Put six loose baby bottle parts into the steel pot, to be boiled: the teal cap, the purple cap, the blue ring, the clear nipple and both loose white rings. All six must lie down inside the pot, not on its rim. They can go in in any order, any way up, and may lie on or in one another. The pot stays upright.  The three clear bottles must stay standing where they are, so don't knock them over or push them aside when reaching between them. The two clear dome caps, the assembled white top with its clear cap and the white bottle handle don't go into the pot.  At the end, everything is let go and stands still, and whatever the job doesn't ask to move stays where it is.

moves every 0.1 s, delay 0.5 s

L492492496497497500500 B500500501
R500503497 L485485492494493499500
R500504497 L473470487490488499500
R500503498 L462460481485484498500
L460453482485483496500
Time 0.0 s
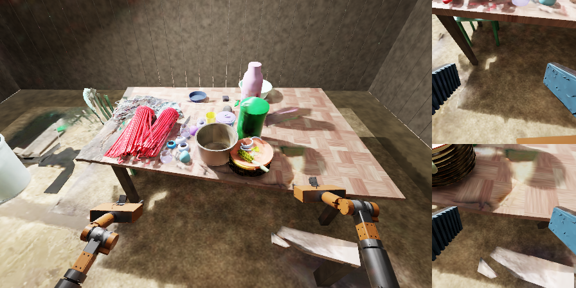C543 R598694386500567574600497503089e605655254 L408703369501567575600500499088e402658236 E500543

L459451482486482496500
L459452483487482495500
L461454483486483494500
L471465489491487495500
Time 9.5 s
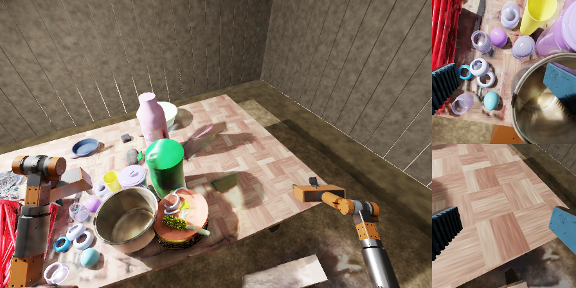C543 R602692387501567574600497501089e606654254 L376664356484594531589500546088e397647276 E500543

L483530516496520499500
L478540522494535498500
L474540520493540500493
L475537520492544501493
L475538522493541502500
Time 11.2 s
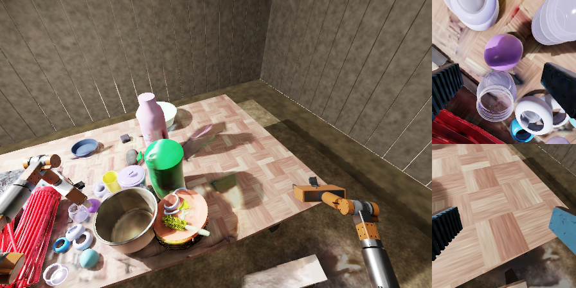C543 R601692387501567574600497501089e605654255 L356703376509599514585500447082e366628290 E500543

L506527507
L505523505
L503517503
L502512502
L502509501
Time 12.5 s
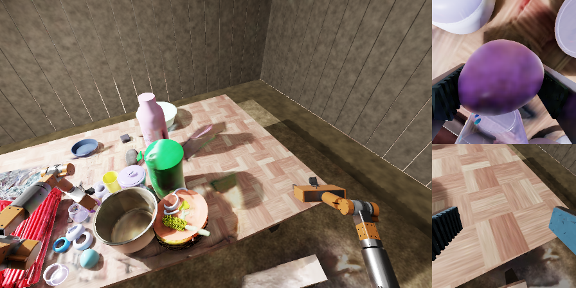C543 R601692387501567574600497501089e605654255 L358720381509598515585500447058e373626297 E500543

hold
hold
L502492502
L504485503
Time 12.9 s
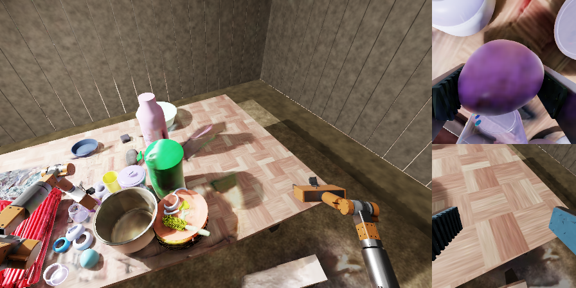C543 R601692387501567574600497501089e605654255 L359720381509598515585500447058e373626297 E500543

L506470507
L510458510
L513450511
L514445510
L524447499502499499490
L532450487503498499490
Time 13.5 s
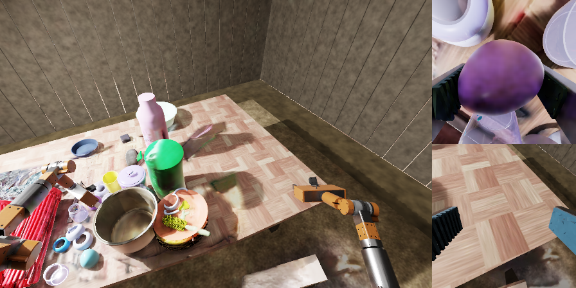C543 R601692387501567574600497501089e605654255 L363713383510598515584499446058e372626297 E500543

L539461478505496498490
L546469474507493496490
L551481471508492495490
L555488472509491495490
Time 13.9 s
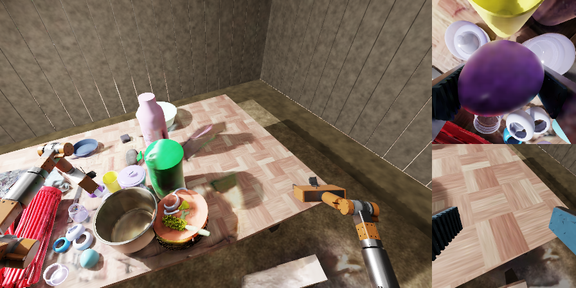C543 R602692386501567574600497501089e605654254 L370689386510598517585501447058e372627295 E500543

L558502473508491496490
L558514475508492496490
L552530481506494497490
L546544487504496498490
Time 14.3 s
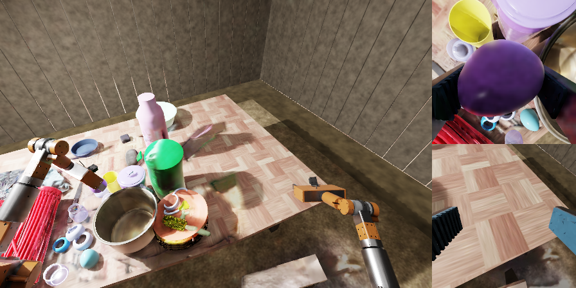C543 R601692387501567574600497501089e605654254 L388674375512595527590501456058e378637284 E500543

L530555494
L515561501
L505552503
L502542503
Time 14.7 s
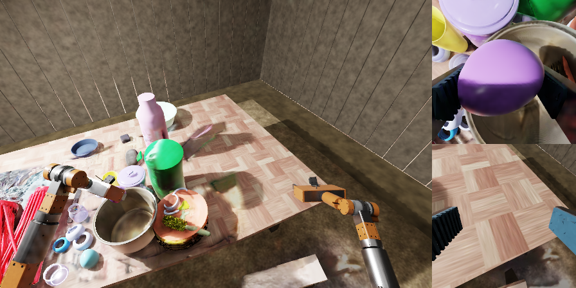C543 R601692387501567574600497501089e605654254 L411679365512591541595501468058e392649268 E500543

L501530503
L500522502
L501516502
L500512500
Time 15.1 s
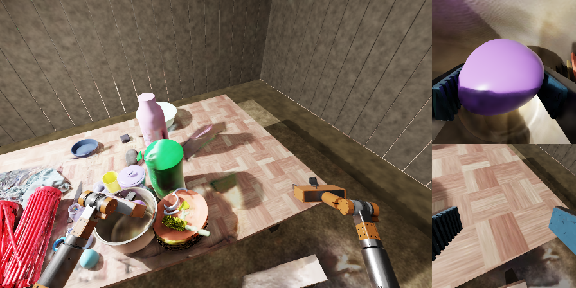C543 R601692387501567574600497501089e605654254 L420703365513590541595500469058e400654259 E500543

L500508500500500500518
L500506501500500500518
L500504501500500500511
hold
